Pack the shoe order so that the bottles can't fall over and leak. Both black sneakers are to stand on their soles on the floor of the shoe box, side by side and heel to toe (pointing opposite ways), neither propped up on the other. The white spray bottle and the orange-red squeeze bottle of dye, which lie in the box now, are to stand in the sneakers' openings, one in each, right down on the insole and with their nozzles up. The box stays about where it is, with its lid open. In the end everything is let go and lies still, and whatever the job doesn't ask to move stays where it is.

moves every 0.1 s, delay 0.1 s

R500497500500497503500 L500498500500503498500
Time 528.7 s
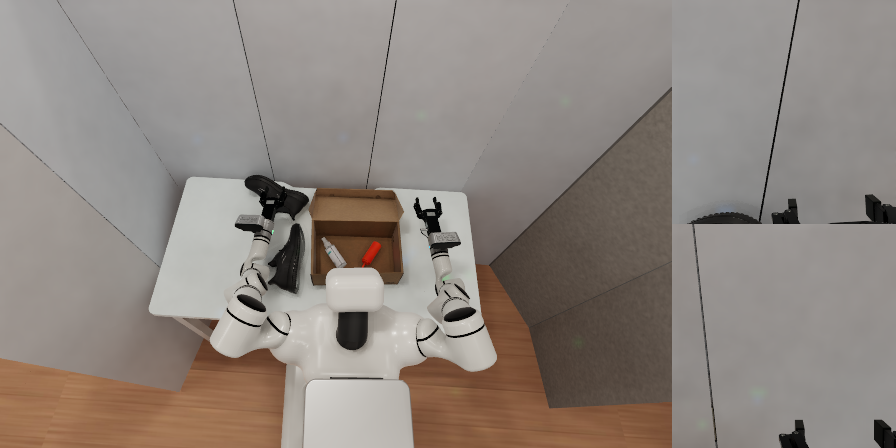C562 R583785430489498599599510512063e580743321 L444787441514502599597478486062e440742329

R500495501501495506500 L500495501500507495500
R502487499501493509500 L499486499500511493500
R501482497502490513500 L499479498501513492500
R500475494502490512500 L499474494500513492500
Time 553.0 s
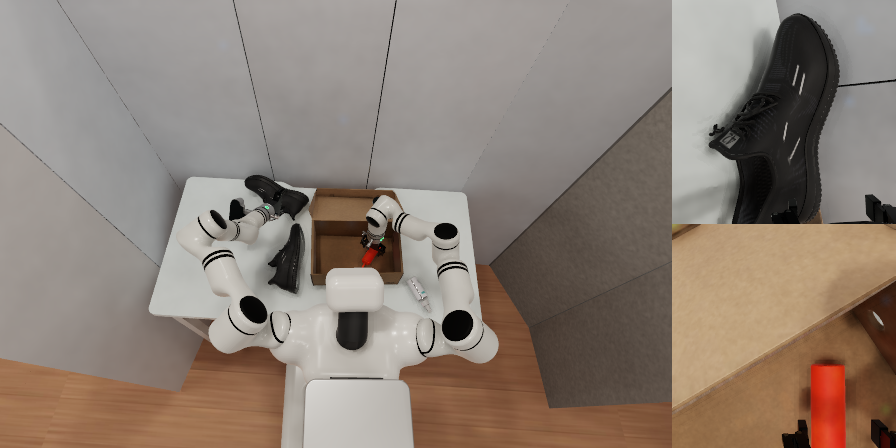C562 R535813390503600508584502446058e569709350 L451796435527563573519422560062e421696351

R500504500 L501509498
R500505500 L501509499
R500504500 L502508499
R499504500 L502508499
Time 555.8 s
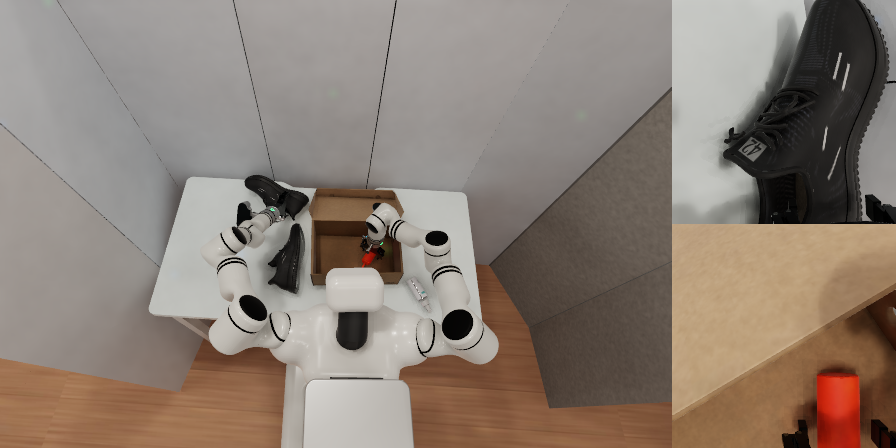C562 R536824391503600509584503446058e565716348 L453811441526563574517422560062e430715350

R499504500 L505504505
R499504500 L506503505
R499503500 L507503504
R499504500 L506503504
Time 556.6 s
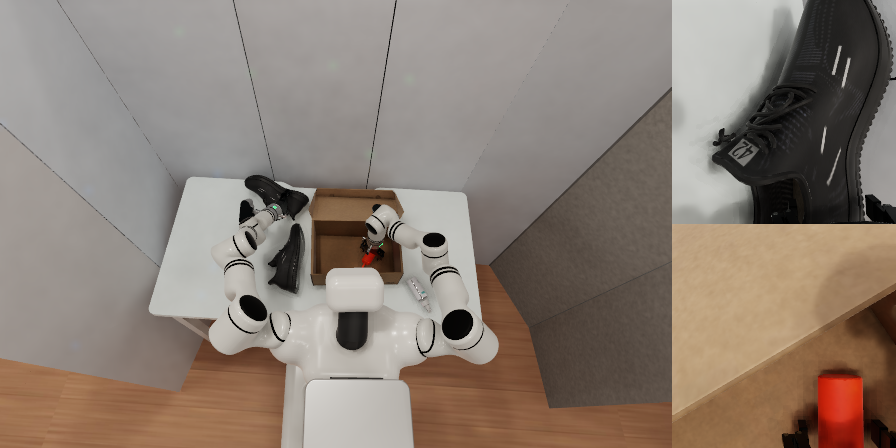C562 R536826391503600509584502446058e564717347 L454813445525563573518422560062e435719349

L503500499
L503500499
hold
hold
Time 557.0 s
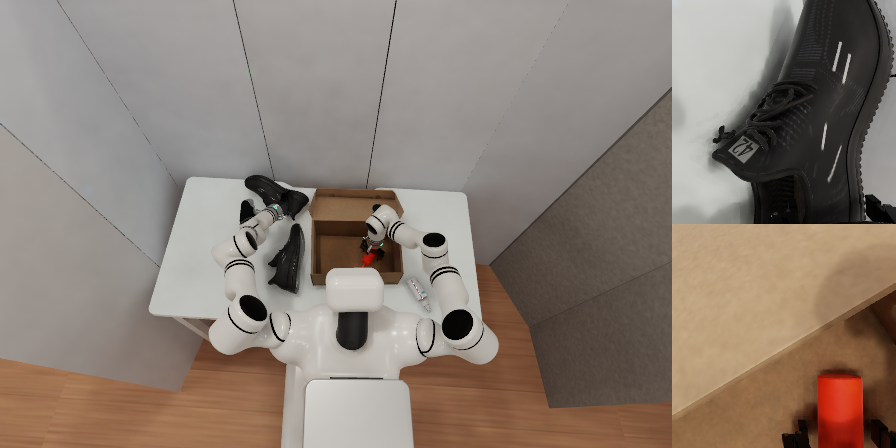C562 R536826391503600509584503446058e564717347 L455813444526563573518422560062e436719349

hold
R499500500500500500470 L500499500500500500460
R499500500500500500470 L500499500500500500460
R500500500500500500481 L500498500500499500460
R500500500500500500493 L498502497499499501464
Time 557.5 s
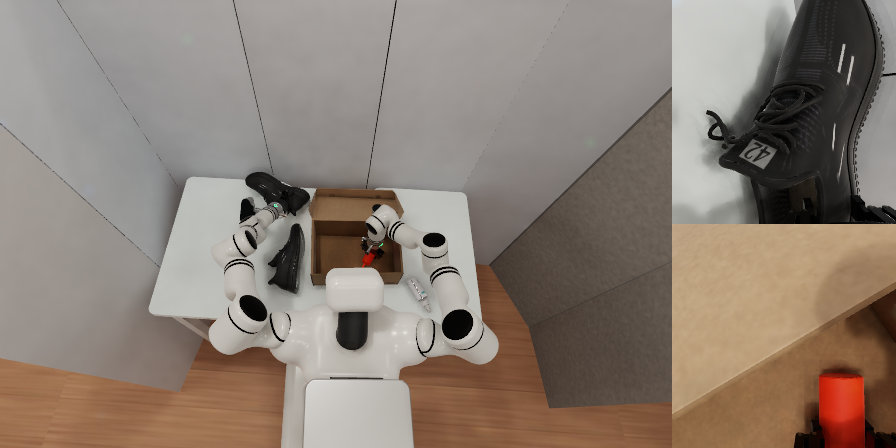C562 R536826391503600509584503446035e564717347 L455811446527561574518421559033e435718350

R500500500500500500493 L497504495498499500470
R500500500500500500493 L497503495498500500471
R500498500 L497500495498500501472
R500495500 L498498496
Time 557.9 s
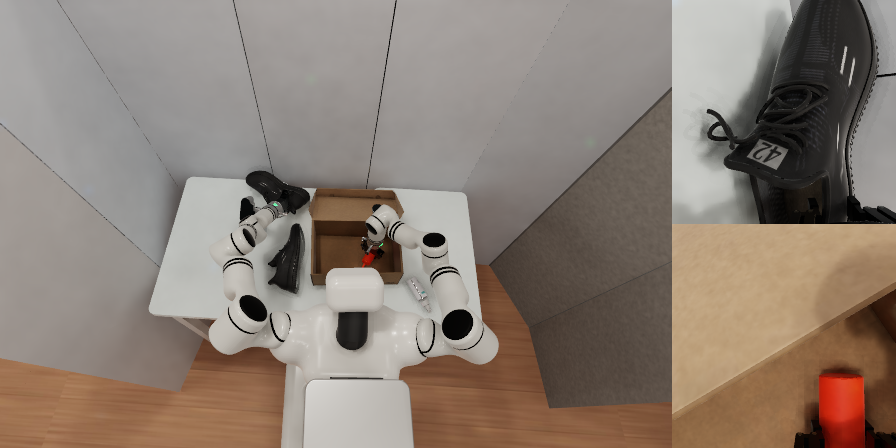C562 R535826391503600509584503446035e564717347 L455809446527561574518421559028e434716350

R501485501 L498495497499499500474
R502475501500499499490 L497493497499499500476
R505467503500496500490 L495490497498499500481
R507464503500494500490 L493485499499499500484
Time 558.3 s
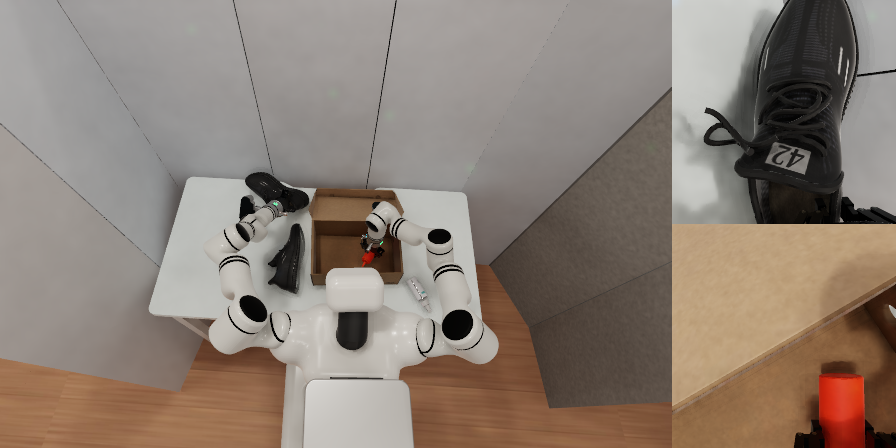C562 R535819390502600508585503448035e568713349 L456807445527562574519422559014e431712351

R509470504500495500490 L493486501500499500489
R510468503500492500490 L492478502500498499495
R512462502499489500504 L491468502500499500495
R516459504499487501500 L484456505499498501495
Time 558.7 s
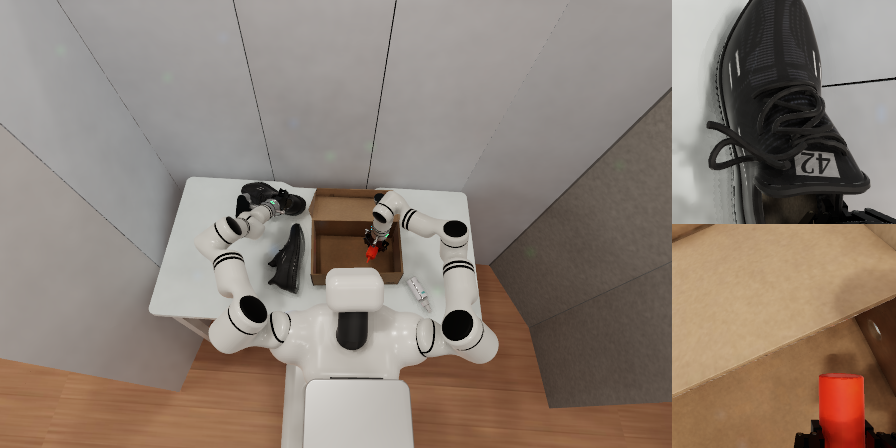C562 R537806390500600507591503458035e575705351 L453802443526565572519424562006e427704352

R518462504499487501490 L478451506497497503495
R521467502499487500490 L471456502494496505495
R523470501500486500490 L467460500491494507495
R523478501500488501490 L486469492491495507495
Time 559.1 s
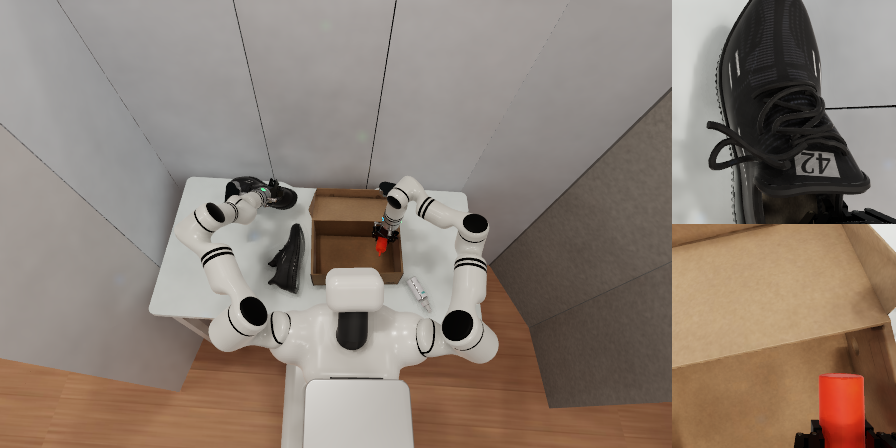C562 R543792391497600505598504479035e584697350 L445786442519572567518430569006e422687352

R525486500500491501490 L506477484492495504495
R523490499499492500504 L526478486494499503495
R523494499500492500500 L541473495498501500495
R524497499500492500490 L538481492497499500495
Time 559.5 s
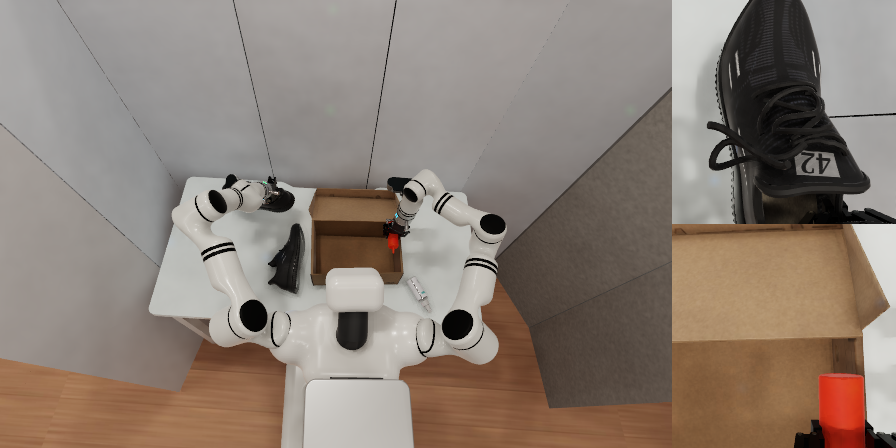C562 R551786391495600504600505496035e591693348 L447779436510580558516441579006e428673352

R526499498500492500490 L538487488496500502495
R516499499500496501504 L531490494
R518502498500496500500 L528491493499502500495
R521504498501492500490 L528493487497499500495
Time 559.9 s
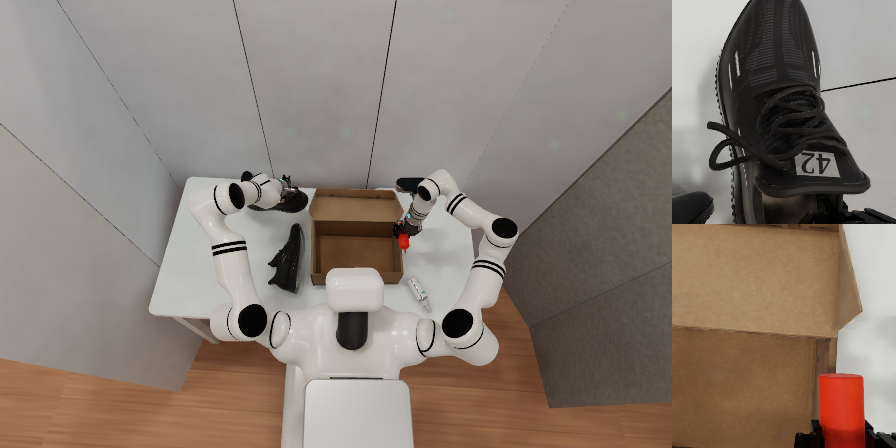C562 R559786390494600503600506506035e597693345 L458774432508583555515444582006e439665353

R526506497501491500490 L538492485497500500495
R517504498500495500504 L529493492
R517507497500496500500 L525495490498501500495
R520510496501493500490 L527496486497499500495
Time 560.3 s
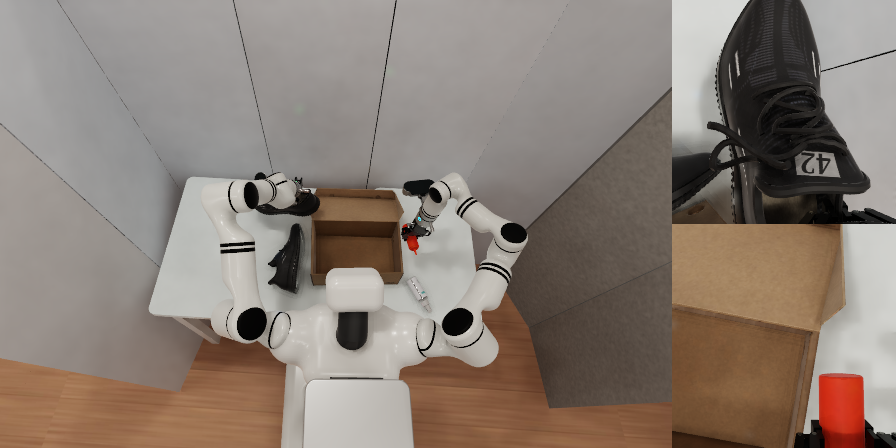C562 R566788390493600504598506518035e602693342 L469772428508585552513447584006e447661352

R526513494501492500490 L536495483497500500495
R517508496500495500504 L527495489
R516511495500496500500 L525496488498501500495
R519516493501493500490 L528497484497499500495
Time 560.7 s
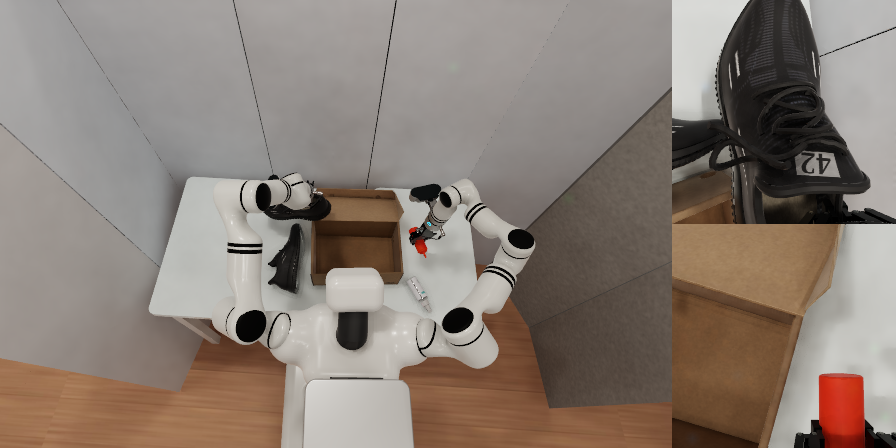C562 R573792388492600504596506529035e606696339 L479771422507587549512451586006e454659351

R524520490501493499490 L536495482496500499495
R516513494500496499504 L525496489e509499498
R514514494500496499500 L521497490499500500495
R516519493501493499490 L525497484498499500495
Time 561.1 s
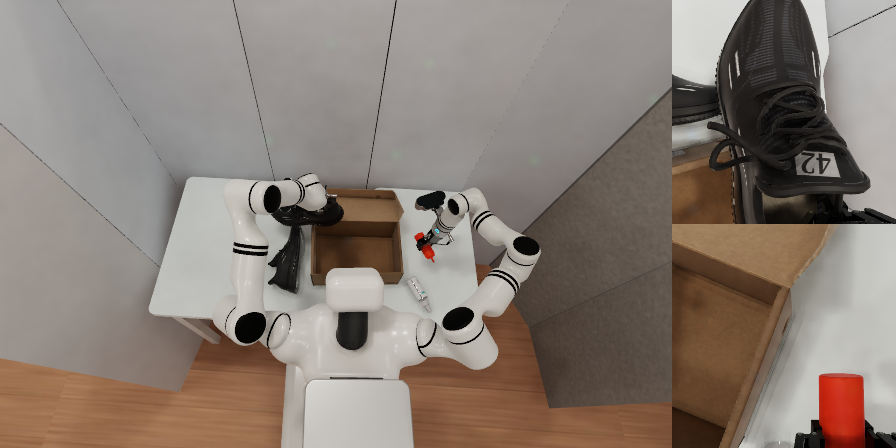C562 R580798386492600505592505538035e610698336 L489770417507589545510455589006e459658350

R519524489501493499490 L536496480497501499495
R512516492500496500504 L524497488
R510516493500497500500 L521498489498500500495
R511520493501495500490 L526498484497499500495
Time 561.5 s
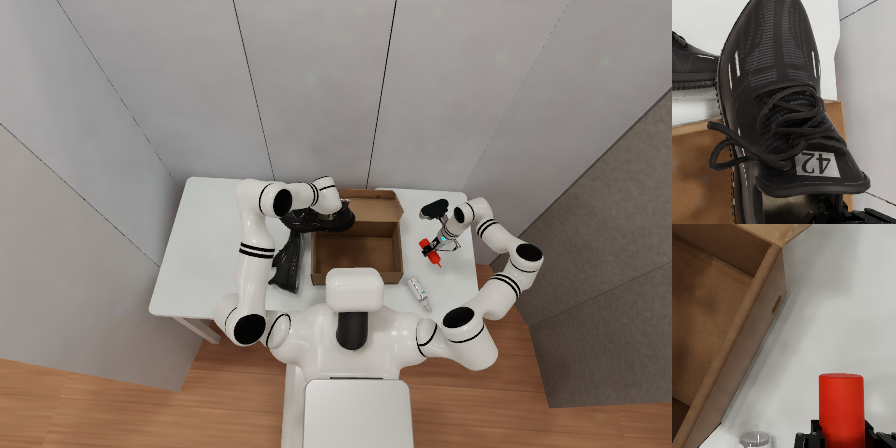C562 R586805384492600506589504546035e612702332 L499769411507591542509458590006e465658349

R515524490500494499490 L536497479496500499495
R510516493500497499504 L522498487
R506516495500499500500 L520499487498500500495
R506520496500497500490 L525499483498500500495
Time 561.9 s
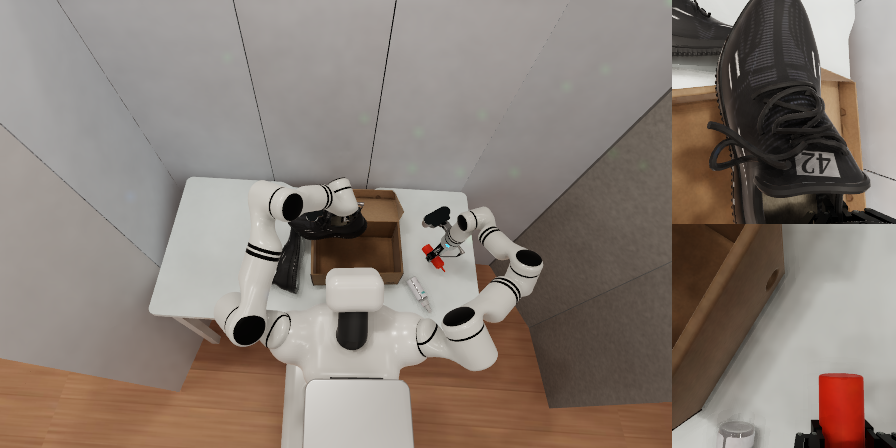C562 R590812382493600506585503552035e613706330 L509768405507592538507462592006e471658347

R507523494500497500490 L535498478497501498495
R503515495500499500504 L522499486
R502514496 L520499486498500500495
R501514499500500500490 L523499484497499500495
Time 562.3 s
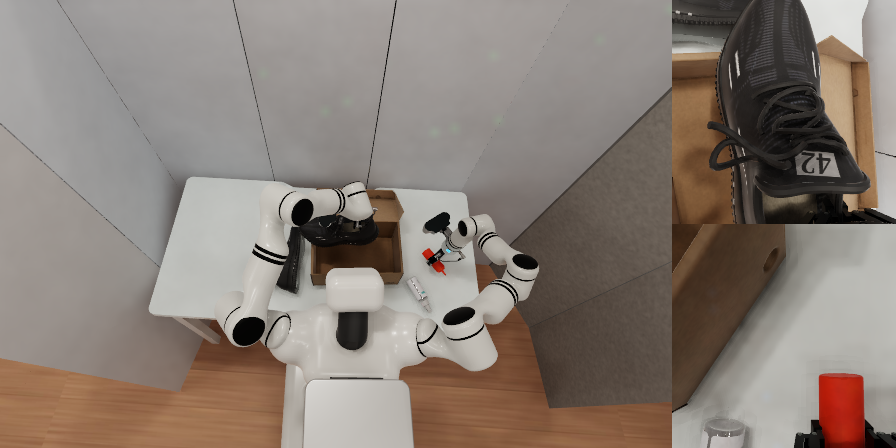C562 R592818381493599507583503555035e612710329 L519768399508593535506465593006e476659346

R501514497 L527499482497500499495
R500512497499499500504 L520500486
R500509498 L512500491
R499506499500500500490 L512499492499501499495
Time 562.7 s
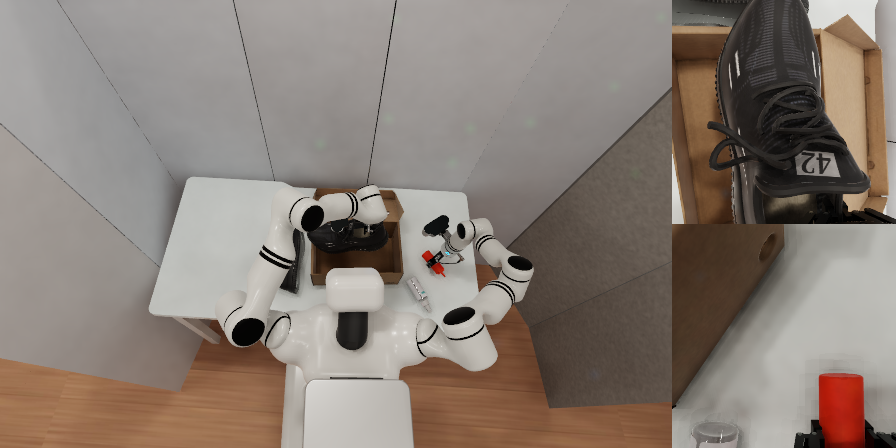C562 R593823381493600506583503556035e611713329 L527768393508594532505467594006e481661344

R499504500 L511499493498500499495
R500504499500500500504 L511499493
R500504498 L509500494
R501503498499500499490 L508500494
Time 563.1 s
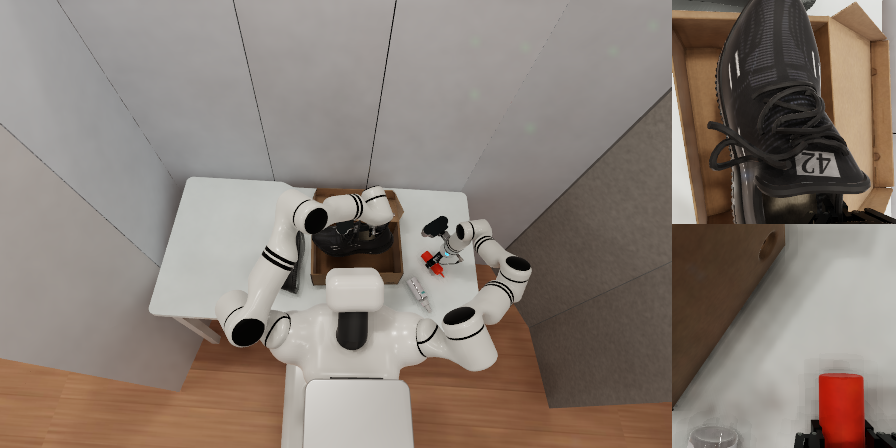C562 R593824381492599507583503556035e610714329 L531768391509595531504469595006e483662343

R501503498 L509499494
R499502499500500500504 L508499494499500500495
R499502500 L508499495
R500502499500500500490 L505500497
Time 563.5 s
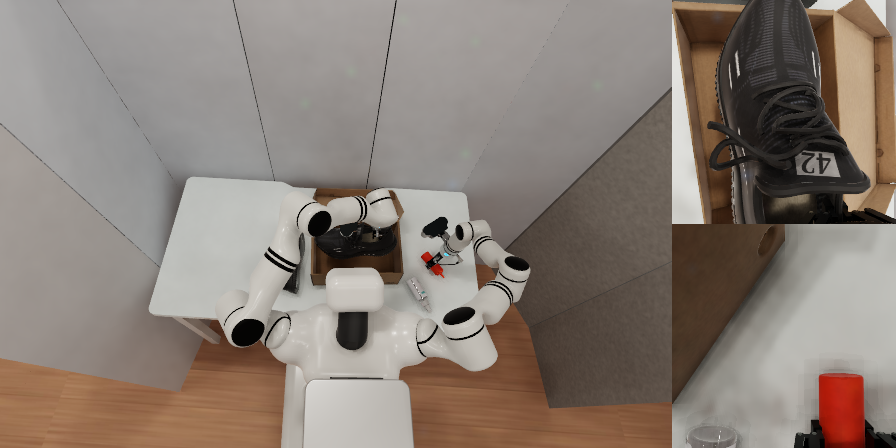C562 R593825381493600507583502556035e610714329 L533768389508595530503470595006e485663342

L503500498
R500501499499500500504 L502500499
L502499499
R499500500500500500490 L502499499
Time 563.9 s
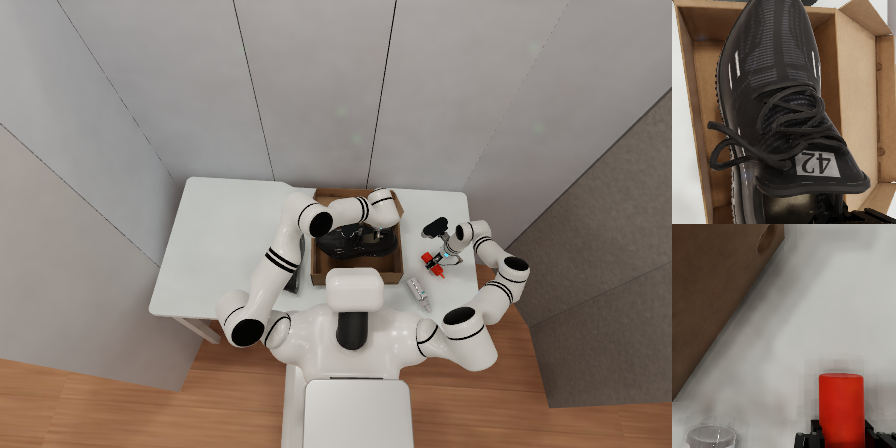C562 R593826380493600506583502555035e610714329 L534768389508595530503470595006e486663342

hold
hold
R502500500500500500504
hold
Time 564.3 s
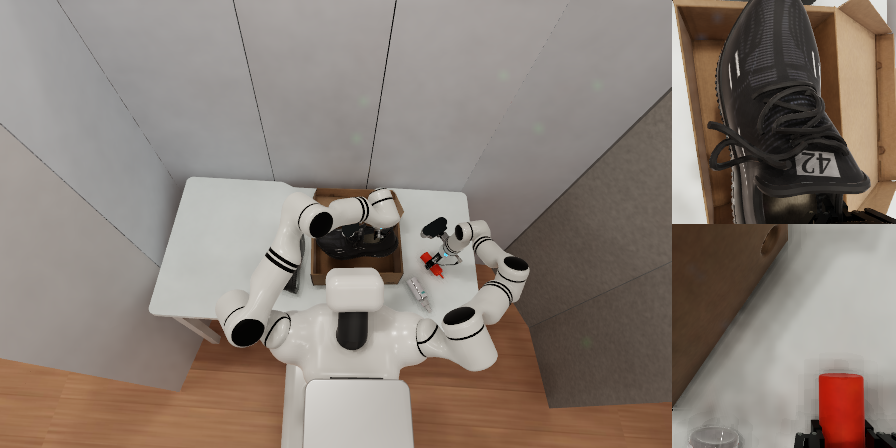C562 R592826380493600506583503556035e609715330 L534768389508595530504470595006e486663342

R501500500500501500490
hold
R500500499500500500517 L500511498498501500495
R500500499500500500518 L500523497497502500495
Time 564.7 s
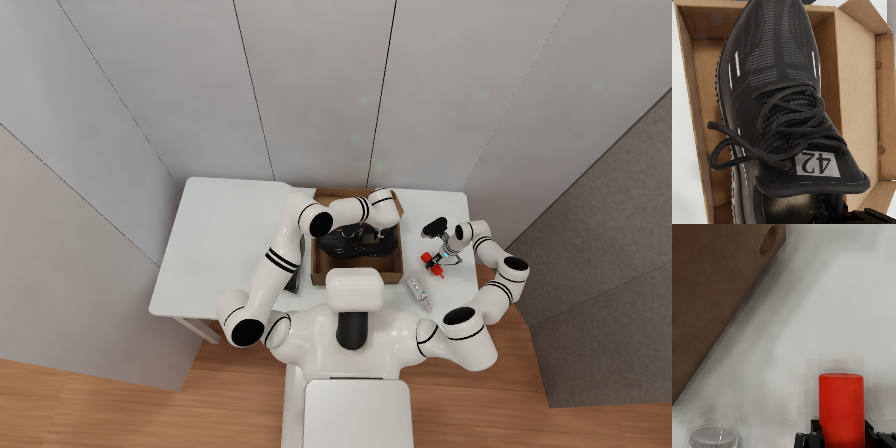C562 R593826380493600506583503555037e609715330 L534768389509595530504470595006e486664342

R501500500500500500513 L498534494
L498537493
L498528493
R501500498503500502500 L497528492
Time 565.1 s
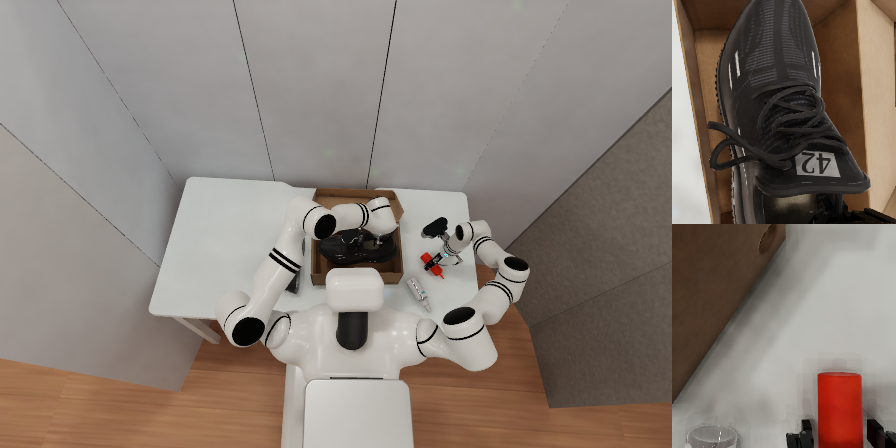C562 R593826380493600506583503555051e610715329 L535779387510596527505472596006e488670344

R502499497506500503500 L497533493
R505500495505500503500 L496531492
R506500494508500505500 L497532491
R506499492512501507500 L497534493
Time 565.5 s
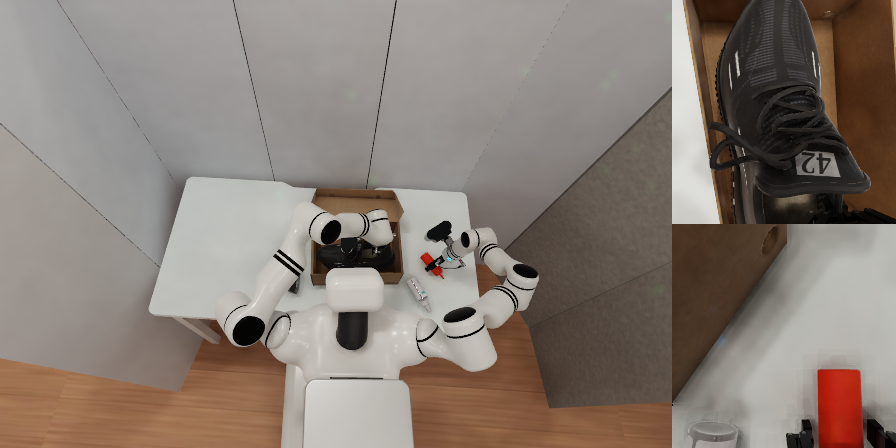C562 R593825380488598514583502556051e615715323 L535790384509596527505472596006e490676344

R508501490508501505500 L497527493
R509501489509501505500 L497526494
R505499492513501508500 L499528497
R507503489507502505500 L497520496
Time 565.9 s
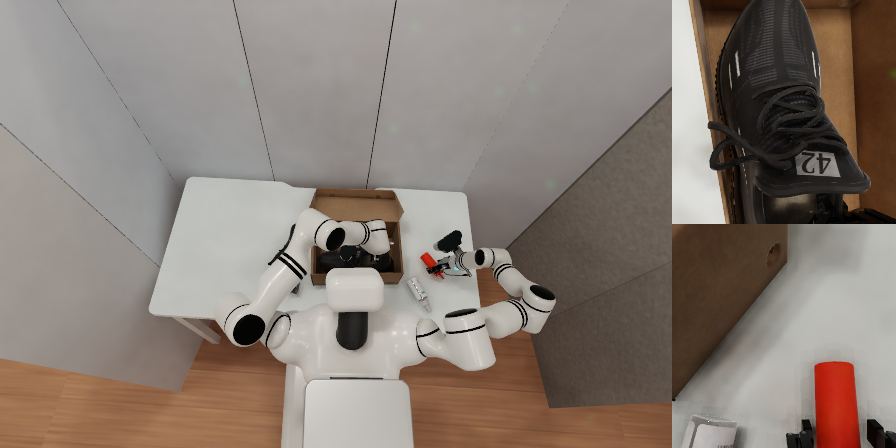C562 R594824379478593530582501558051e621716309 L534801383509596528505472596006e493683343

R507504487507503505500 L498519496
R503500494512501507500 L499520499
R503505488507502506500 L497517498
R501507486506502507500 L498514497
